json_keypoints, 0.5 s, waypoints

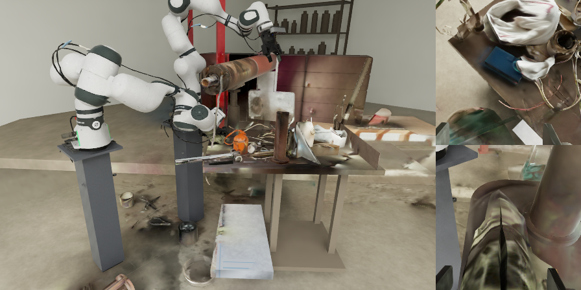R 318 211 30, -45 70 -55, 79 60 13, 89. L 352 648 386, 47 -2 -88, -1 -100 1, 89. Camera 1351 -770 505, -68 65 -35, 69 72 0
{"right": {"points": [371.5, 126.0, 96.6, 274.8, 177.9, 23.5, 361.2, 243.3, 37.3]}, "left": {"points": [296.2, 649.5, 492.2, 351.7, 593.0, 386.8, 352.8, 702.1, 385.4]}}

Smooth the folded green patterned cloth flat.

{"right": {"points": [371.3, 128.1, 95.3, 275.5, 178.8, 20.4, 361.8, 244.3, 33.9]}, "left": {"points": [296.3, 649.5, 492.3, 351.7, 592.9, 386.8, 352.8, 702.1, 385.5]}}
